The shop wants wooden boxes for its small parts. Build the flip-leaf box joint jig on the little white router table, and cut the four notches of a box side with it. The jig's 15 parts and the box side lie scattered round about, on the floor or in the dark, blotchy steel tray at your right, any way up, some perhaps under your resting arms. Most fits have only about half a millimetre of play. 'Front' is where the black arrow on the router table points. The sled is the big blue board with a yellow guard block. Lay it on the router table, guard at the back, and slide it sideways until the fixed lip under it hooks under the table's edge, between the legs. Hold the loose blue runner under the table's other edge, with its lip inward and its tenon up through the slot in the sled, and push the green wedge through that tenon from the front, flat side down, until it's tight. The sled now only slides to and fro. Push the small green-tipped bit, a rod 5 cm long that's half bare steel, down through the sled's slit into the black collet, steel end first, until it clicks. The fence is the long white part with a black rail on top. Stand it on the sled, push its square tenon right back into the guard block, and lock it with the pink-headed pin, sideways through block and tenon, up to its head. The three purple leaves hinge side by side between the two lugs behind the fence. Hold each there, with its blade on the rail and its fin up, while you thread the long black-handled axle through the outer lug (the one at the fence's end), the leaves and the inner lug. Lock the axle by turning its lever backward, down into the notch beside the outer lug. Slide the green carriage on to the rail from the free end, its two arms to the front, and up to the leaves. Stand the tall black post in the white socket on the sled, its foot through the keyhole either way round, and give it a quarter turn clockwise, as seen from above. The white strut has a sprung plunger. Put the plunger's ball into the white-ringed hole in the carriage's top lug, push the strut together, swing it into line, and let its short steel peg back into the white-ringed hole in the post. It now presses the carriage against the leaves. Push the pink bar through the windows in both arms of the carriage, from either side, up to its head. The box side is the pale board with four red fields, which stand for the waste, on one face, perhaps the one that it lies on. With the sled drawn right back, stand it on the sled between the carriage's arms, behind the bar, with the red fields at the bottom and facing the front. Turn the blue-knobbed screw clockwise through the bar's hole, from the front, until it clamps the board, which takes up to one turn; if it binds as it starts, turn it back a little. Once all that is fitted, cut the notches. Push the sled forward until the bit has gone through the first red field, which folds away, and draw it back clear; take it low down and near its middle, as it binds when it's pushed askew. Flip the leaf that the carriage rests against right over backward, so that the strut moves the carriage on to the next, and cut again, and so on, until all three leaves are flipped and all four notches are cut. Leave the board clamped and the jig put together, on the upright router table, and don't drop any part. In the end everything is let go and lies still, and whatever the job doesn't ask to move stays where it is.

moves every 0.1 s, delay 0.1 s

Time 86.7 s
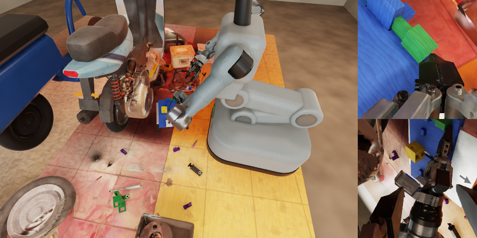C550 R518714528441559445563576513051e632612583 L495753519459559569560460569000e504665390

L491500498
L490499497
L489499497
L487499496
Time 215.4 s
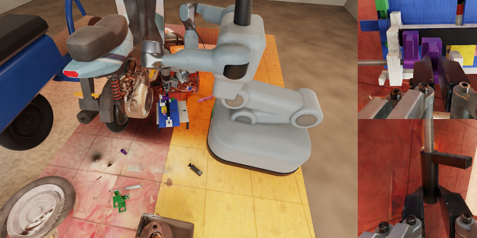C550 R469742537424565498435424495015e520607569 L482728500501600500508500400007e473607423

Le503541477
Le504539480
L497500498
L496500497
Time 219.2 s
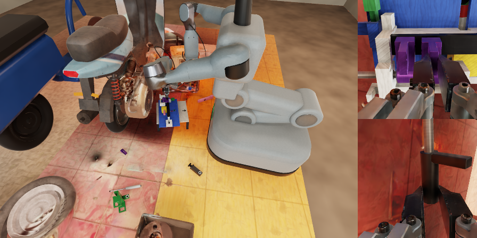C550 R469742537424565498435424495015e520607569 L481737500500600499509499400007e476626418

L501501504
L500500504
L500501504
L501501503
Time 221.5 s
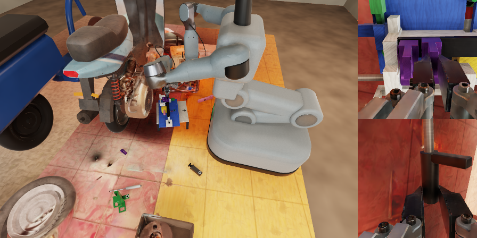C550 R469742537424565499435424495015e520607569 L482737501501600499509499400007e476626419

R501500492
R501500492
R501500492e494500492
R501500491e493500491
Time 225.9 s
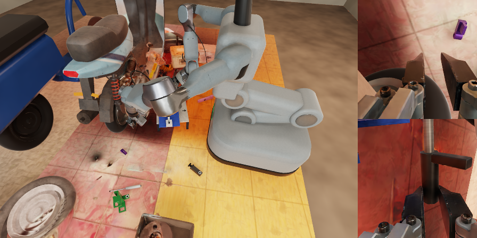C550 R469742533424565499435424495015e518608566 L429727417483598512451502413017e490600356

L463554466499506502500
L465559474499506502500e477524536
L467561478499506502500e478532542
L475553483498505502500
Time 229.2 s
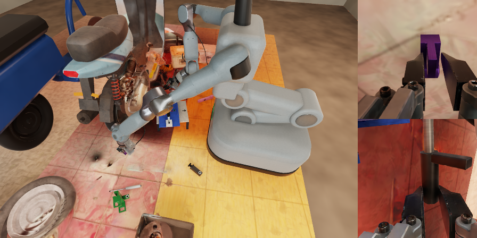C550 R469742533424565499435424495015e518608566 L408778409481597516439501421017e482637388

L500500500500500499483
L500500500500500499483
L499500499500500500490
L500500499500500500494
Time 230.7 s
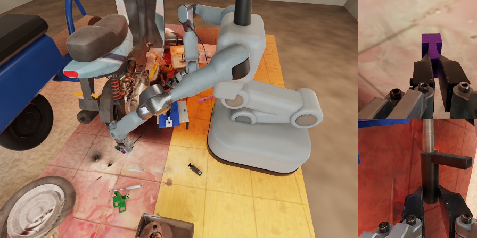C550 R469742533424565499435424495015e518608566 L407767408480597515439500420007e481629382

L505502506
hold
hold
hold
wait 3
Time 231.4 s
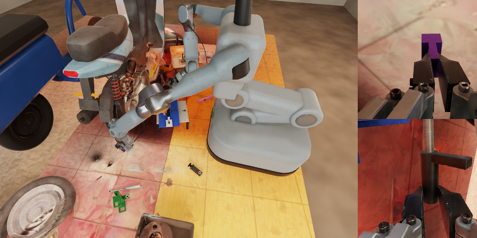C550 R469742533424565499435424495015e518608566 L408768409481597516439501421007e481626380

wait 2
L511493501504489497494
L522487501508478494494
L537478502510477493494
L548473507509480494494
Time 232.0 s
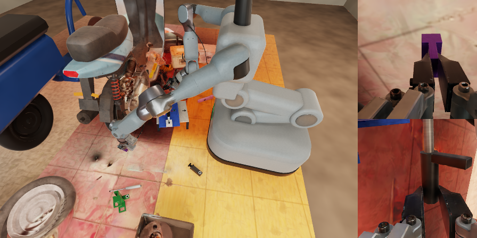C550 R469742533424565499435424495015e518608566 L416764408483597519461511409007e484622370

L555470511508483494494
L556470513508485494494
L554469512508486494494
L554469510507486494494
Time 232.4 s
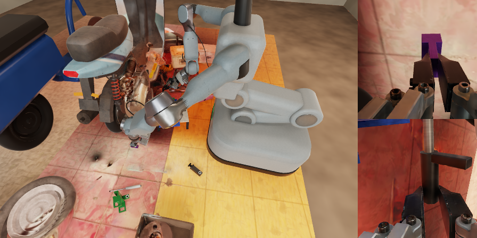C550 R469742533424565499435424495015e518608566 L438752408486596524486522403007e495613351

L553469509507485495494
L553469509507485494494
L554469508507483492494
L552468509508482492494
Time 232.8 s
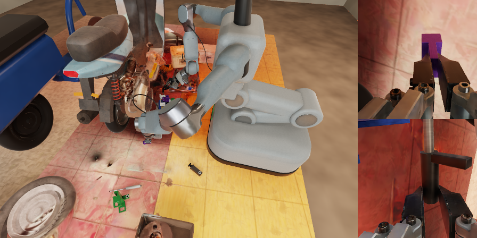C550 R469742533424565499435424495015e518608566 L460741409489595529513530405007e509607337

L542474507508480491494
L531481506509477489494
L513489504505487494494
L502496500501497499494
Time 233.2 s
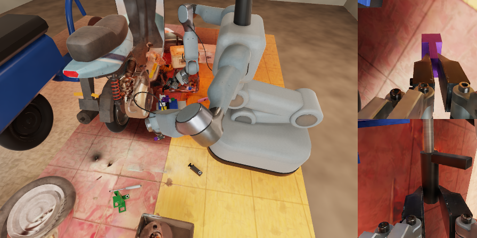C550 R469742533424565499435424495015e518608566 L473733411492593535541535416007e520604330

L498498501
L498498501
L498498501
L497498500
L498499500
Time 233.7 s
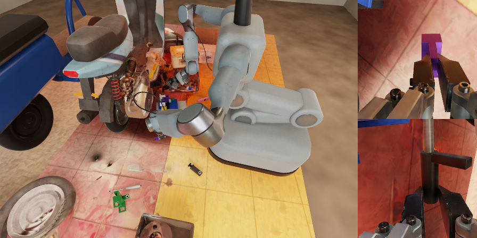C550 R469742533424565499435424495015e518608566 L473733411492593536541536416007e520604330

hold
hold
L502494522494504503494
L504487545488508506494
L509480569492510506494
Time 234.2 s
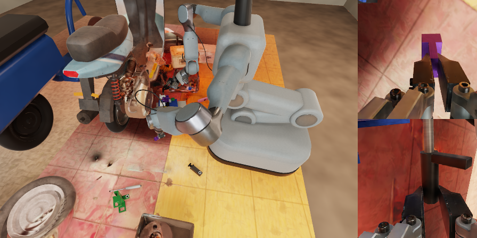C550 R469742533424565499435424495015e518608566 L473731418489596526536528411007e514605335

L511481569494508504494
L511483565494506503494
L508483566495506503494
L508485565494506503494
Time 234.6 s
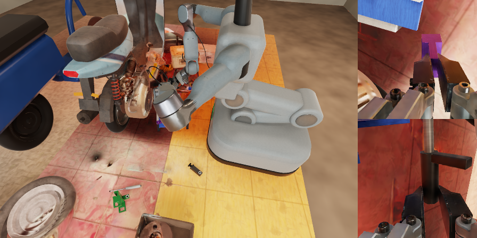C550 R469742533424565499435424495015e518608566 L476724445486597518527522406007e493608353

L507486565494505504494
L506489565495505504494
L506491563494505503494
L505495563493505504494
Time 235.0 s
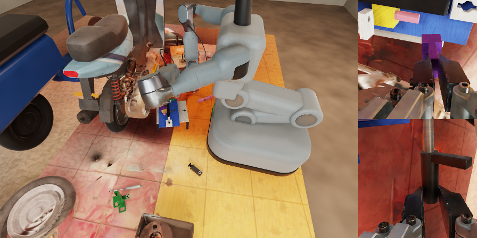C550 R469742533424565499435424495015e518608566 L480719474482598509519512403007e477611386

L503497565493506505494
L503506553492506505494
L500512542492505505494
L499520522493503503494e504514541
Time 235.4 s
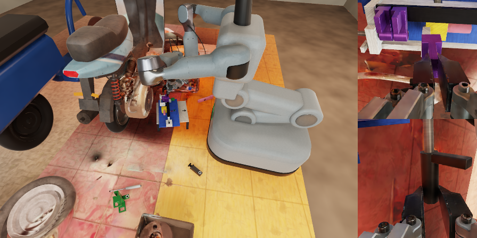C550 R469742533424565499435424495015e518608566 L482721493476597501511504401007e473613411

L499523509495502502494
L499520500
L501514499
L500507499
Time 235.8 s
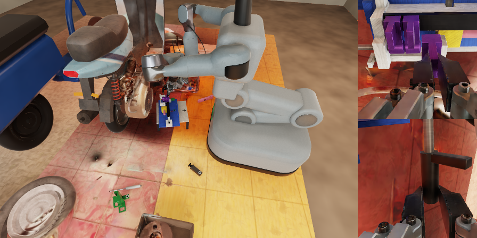C550 R469742533424565499435424495015e518608566 L481728495474597498509500400007e474617420

L501503499
L501502500
hold
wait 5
L501502500
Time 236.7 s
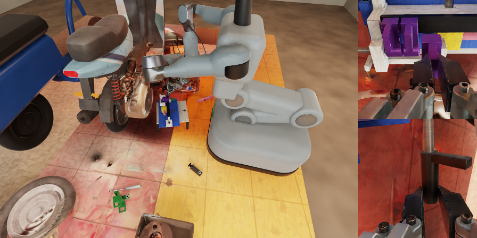C550 R469742533424565499435424495015e518608566 L482729495474597498509500400007e474618420

L501505500500501499494
L501506500
L500506500
L500504499
L501504500500500499494e502509496
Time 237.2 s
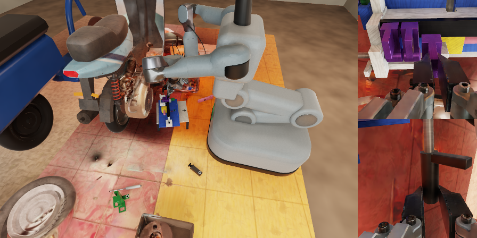C550 R469742533424565499435424495015e518608566 L482731495475597498508500400007e474619420

L501505500500500498494e502510495
L501504499
hold
hold
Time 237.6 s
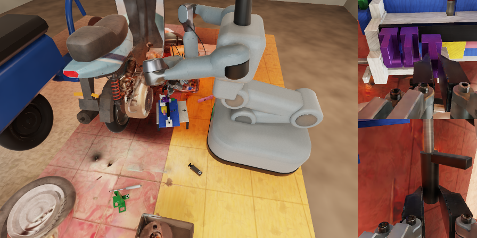C550 R469742533424565499435424495015e518608566 L482732495477597498508499400007e475622419

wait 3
L500502499
L500503499
L500504500
L500505500
L500506500
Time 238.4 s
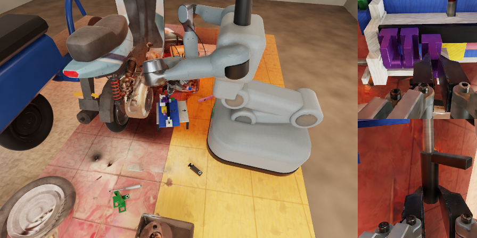C550 R469742533424565499435424495015e518608566 L482733495477597498508500400007e475622419

L500505500
L500505500
L501505500e502508498
L501505500e502509497
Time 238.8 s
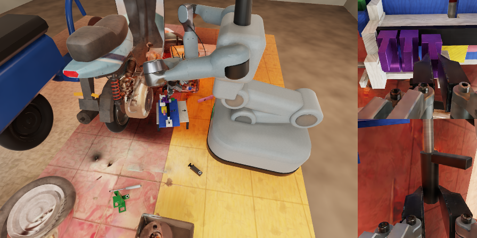C550 R469742533424565499435424495015e518608566 L482735495477597498508500400007e475624419

L501504500
L499504500
L499504500
L500504500
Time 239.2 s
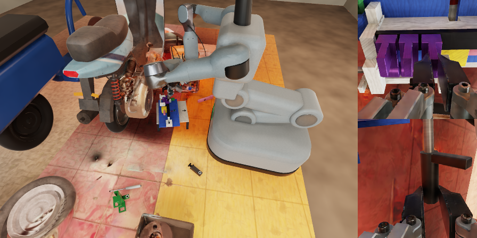C550 R469742533424565499435424495015e518608566 L482737495477597498508500400007e476626419

L500504500
L501503500
L501502500
L500500500
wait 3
R500500498
R500500496 L500499500
R500500495
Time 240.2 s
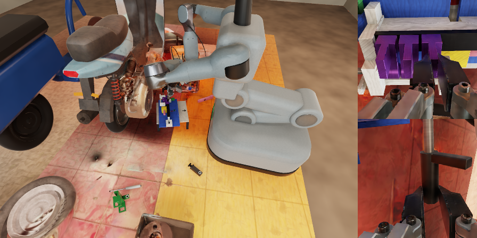C550 R469742532424565499435424495015e517608566 L482737495477597498508500400007e476626419

R500500495
R500499495
R501499495e493499491
R500500494e492499490
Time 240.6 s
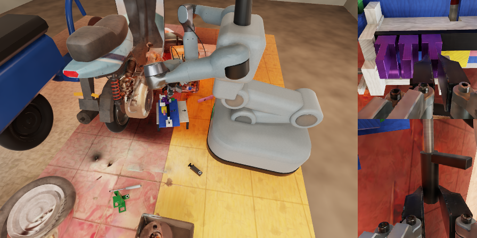C550 R470742531424565499435424496015e517608565 L482737495477597498508500400007e476626419

R500500495 Le501505497
R500499496 Le502506497
R501500495
R501500493
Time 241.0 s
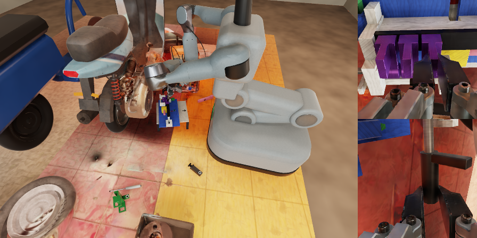C550 R470742529424565499435424495015e515608562 L482737495477597498508499400007e476627418

R500500492e493500491
R500499493e493499490
R501499493
R501499495
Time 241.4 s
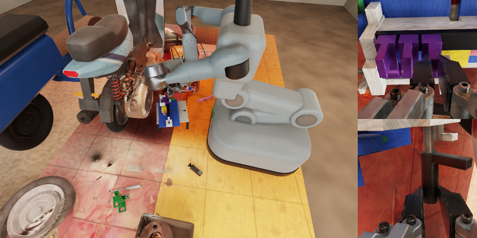C550 R470742526424565499435424495015e513608560 L482737495477597498508500400007e476627418

R500500494
R500500492
R501500492
R501499493
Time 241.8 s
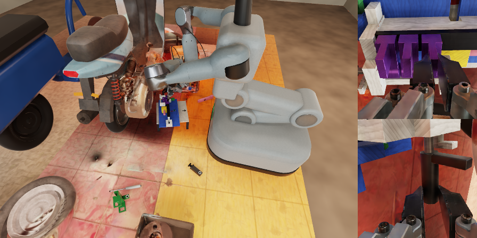C550 R470742524424565499435424495015e512609559 L482737495477597498508500400007e476628418

R501499493e495500493
R500500494e496500493
R500500495
R500500496
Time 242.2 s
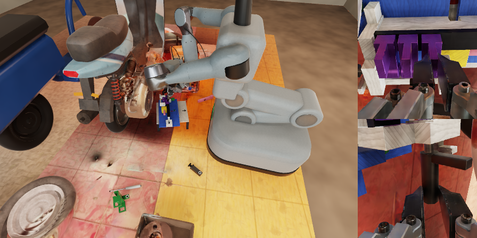C550 R470742523424565499435424495015e511609557 L482737495477597498508499400007e476628418

R500500496
R500500496
R500500496
R500500497
R500500497
R500500497 L500500500500500500514
R500500497 L500500500500500500507
R500500497 L500500500500500500505
hold
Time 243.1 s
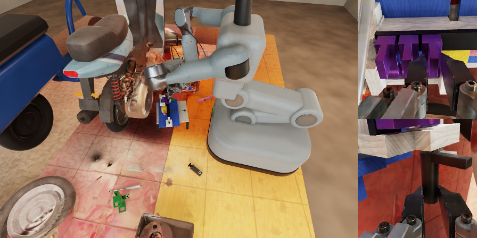C550 R470742522424565498435424495014e511609557 L482737495477597498508500400014e476627418

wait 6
L500486497
L499471495
L492467474500498505500
L488471451499496509500
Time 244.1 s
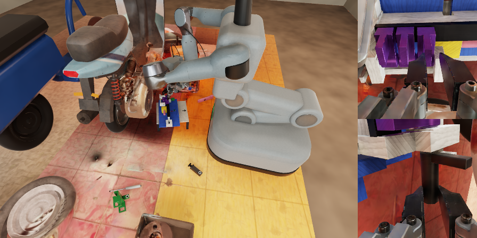C550 R470742522424565498435424495014e511609557 L480728491474597498510500400014e475623412

L489486436498497508500
L488495436499498506500
R500500499 L487502433498498505500e502479451
R500500498 L486504434499498506500e506481452
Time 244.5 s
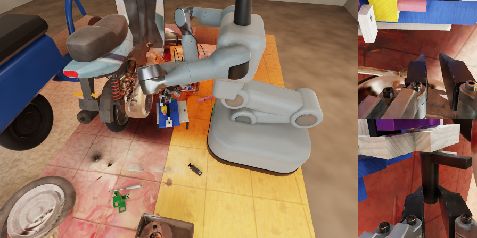C550 R470742522424565498435424495014e511609557 L474725465465593494515499401014e475615393

R500500496 L485506434499499506500
R501500495 L486508432498498504500
R501500496500500493490 L485509433498498504500
R501500498501500486490 L484509434499498504500e528497442
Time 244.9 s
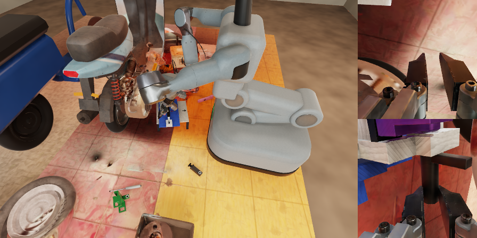C550 R470742521426568499433426495014e510606555 L467728438457590492517499401014e481609372

R501500498502500480490 L485511433499498504500e533500442
R501500498502500478490 L486513433499497503500
R501500498502499476490 L486514434498497503500
R501500498502499474490 L481513433498497504500
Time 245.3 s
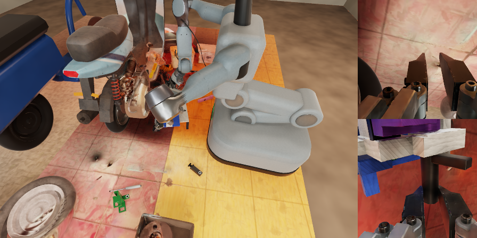C550 R471742521451587502413451493014e508591551 L460733412453587490519499402014e493608352

R501500498502500475490e500478492 L480514433499498505500e537497463
R500500499502500477490e501492499 L480514432499497505500e537499467
R500500498501501479490 L482517431498497504500
R498500498501500481490 L480516432498497504500
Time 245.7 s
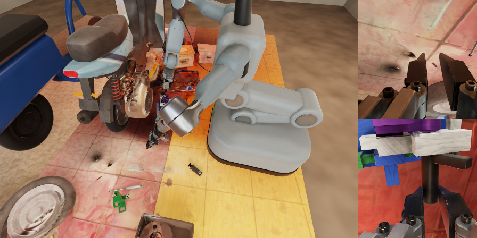C550 R472742521484599505401485493014e507584547 L451738386447584489521501402014e506606339

R497500498501500489490e499509502 L480517431498497504500
R497501498e505511516 L479518431498497505500
R499501498 L478519431497497506500
R499500498 L478520430497496506500
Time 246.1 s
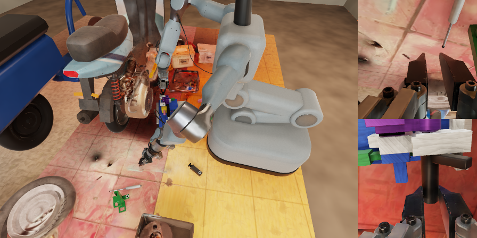C550 R472742521494600506400494492015e506586547 L442745361441580486525501403014e512607335

R499500498 L476522433497496506500
R499500498e505507512 L473524435497496507500
Re506508514 L472523451497497508500
R500500498 L475522463497497507500
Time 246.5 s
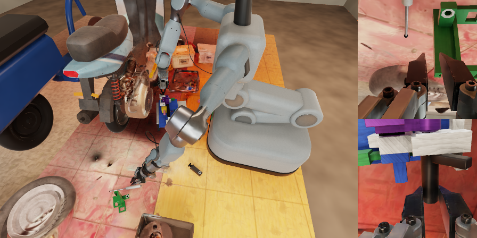C550 R472742521494600506400495493015e507587549 L432755338435573481530502405014e509614338

L481518481498499504500
L485513488
L492507494e501510502
Re503504506 L496502498e504505498
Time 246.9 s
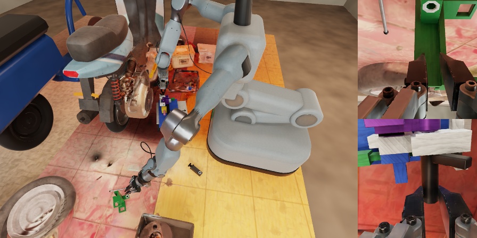C550 R472742521494600506400495493014e508588550 L426761334432571480530502405014e506621342

Re503504506 L500500497
L500499497
L500499498
hold
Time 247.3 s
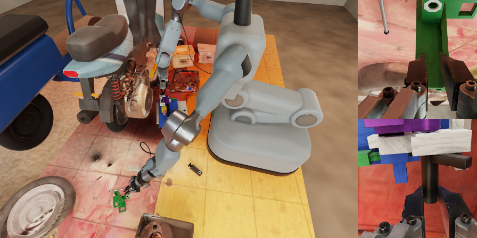C550 R472742521494600506400494493014e508589551 L426761333432571479531502405014e507622342

hold
hold
hold
R500500499500499500518 L500500500500500500538
R500500500500500500518 L500500500500500500538
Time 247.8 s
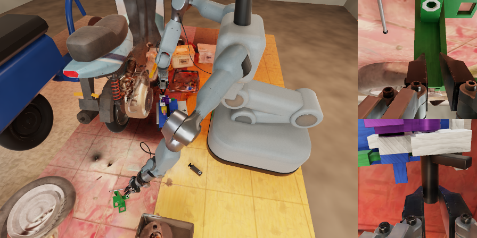C550 R472742521494600505400494493016e508589551 L426760333432571479531501405023e507622342

R500500501500500500516 L500500500500500500528
R501500505501500500505 L500500500500500500510
R500500504500500510500
R500500504499500520500
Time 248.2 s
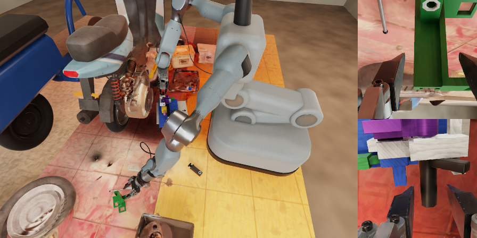C550 R469742521487599505401487493032e510591555 L426760333432571479531501405051e507622342

R508500501497500529500
R509500499496500537500
R511501499496500540500 Le506502496
R511502499496500542500e521573516 Le506503496
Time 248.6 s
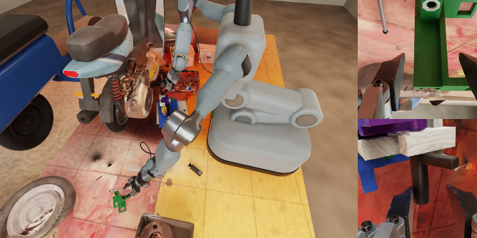C550 R468741521440580501420441494032e519604567 L426760333432571479530501405051e507622341

R510503499496500541500e518580501
R509503501497500542500e525589494
R509505502497500535500e530581492
R507507503498500526500
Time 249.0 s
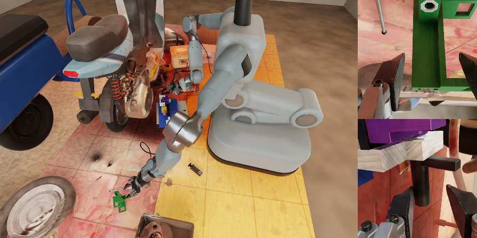C550 R470740520406533497467406500032e528632568 L426760333432571479531502405051e508622341

R499504505500501514500
R499504504501501504500
R498499502
hold
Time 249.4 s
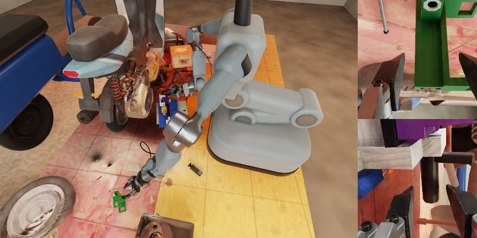C550 R470741521403526498474403500032e533642566 L426760333432571479531502405051e508622341

hold
hold
R500500501501499500468
R500500500501499500468
R500500501501500500479
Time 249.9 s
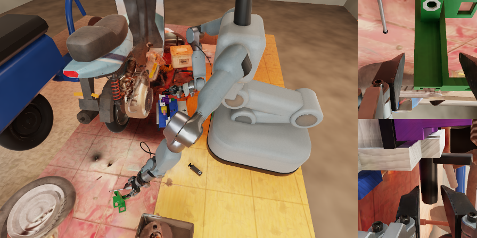C550 R470741521403525498475403500016e533642566 L426760333432571479531501405051e508622341

R500500501501500500485
R500500501500500500485
R500500501500500500485
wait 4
R500500500502500483490
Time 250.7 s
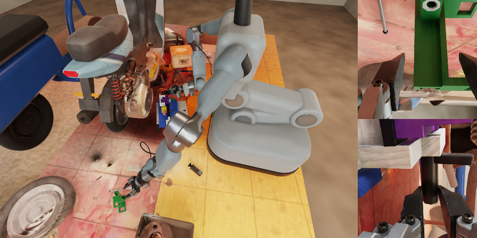C550 R470741521403525498475403499016e530636567 L426760333432571479531501405051e508622341

R500500499504500466490
R502499498504501459490
R502498499504501459490e456404479
R502498499504500459490e457406460
